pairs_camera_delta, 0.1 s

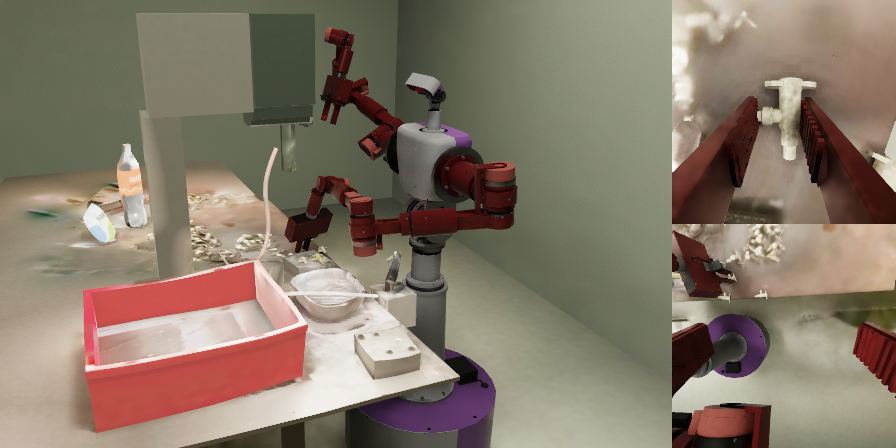R -27 -400 2268, -27 94 20, -35 -29 89, 92. L -124 91 2146, -25 76 60, 77 -23 60, 26. Camera 838, 0 -94 -34

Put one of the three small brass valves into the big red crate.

R: position x=+0 y=+0 z=+0 rotation rx=+0.0 ry=+0.0 rz=+0.1 | L: position x=+0 y=-1 z=-1 rotation rx=+0.0 ry=+0.0 rz=-0.1 grip=-13
